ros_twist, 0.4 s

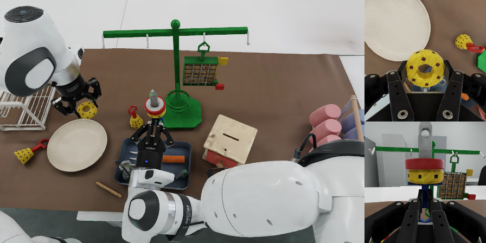R 380 93 232, 98 -9 18, -9 -100 0, 12. L 410 320 224, 2 -1 -100, 64 -76 2, 59. Camera -14 -2 856, 52 2 -85, 3 -100 0

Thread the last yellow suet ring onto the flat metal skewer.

right_twist: {linear: {x: 0.000, y: 0.000, z: 0.001}, angular: {x: 0.00, y: 0.00, z: 0.00}}
right_gripper: {position: 0.000}
left_twist: {linear: {x: -0.017, y: -0.161, z: 0.163}, angular: {x: 0.01, y: 0.00, z: 0.24}}
left_gripper: {position: 0.059}
